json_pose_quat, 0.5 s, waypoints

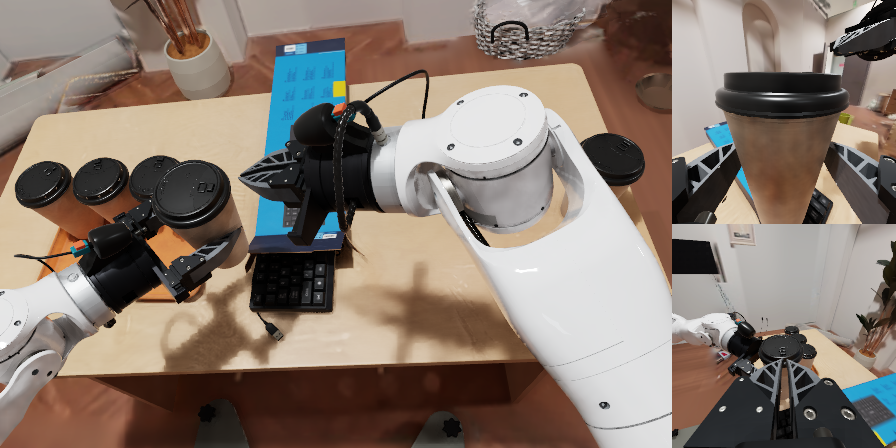R 426 -50 316, 19 93 -30, 98 -20 0, 7. L 444 30 221, 72 -68 -14, -69 -73 -1, 75. Camera 138 -210 703, 51 15 -84, 7 -99 -13
{"right": {"position": [0.426, -0.050, 0.316], "rotation": [0.373, -0.627, -0.508, -0.457], "gripper": 0.007}, "left": {"position": [0.444, 0.030, 0.221], "rotation": [0.238, 0.701, -0.282, 0.610], "gripper": 0.075}}

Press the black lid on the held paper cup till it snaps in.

{"right": {"position": [0.437, -0.002, 0.310], "rotation": [0.354, -0.643, -0.505, -0.454], "gripper": 0.002}, "left": {"position": [0.453, 0.050, 0.215], "rotation": [0.132, 0.739, -0.154, 0.642], "gripper": 0.065}}
